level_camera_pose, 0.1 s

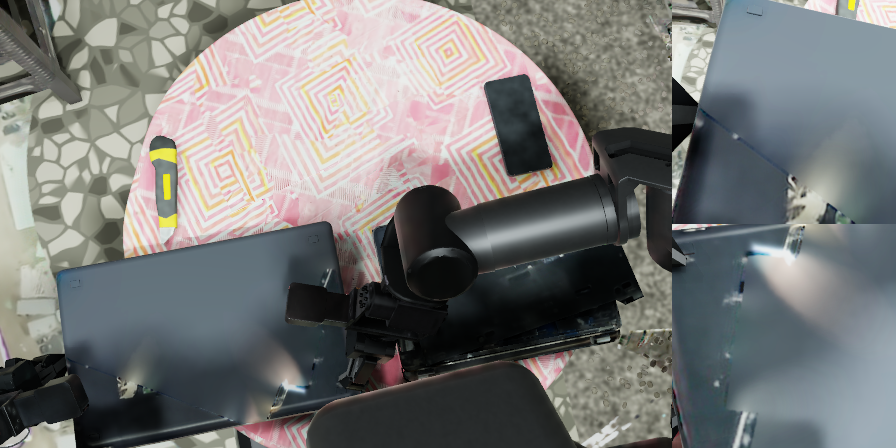R 19 1071 26, -28 94 -20, 9 24 97, 96. L -394 1066 0, 18 89 42, 31 36 -88, 0. Camera 1139, 0 98 18, 100 0 0
R505768257472594480509524597096 L401767250518589542531536412000

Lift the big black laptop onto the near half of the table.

R500770255467592479508525596094 L409770252525587543530535411000
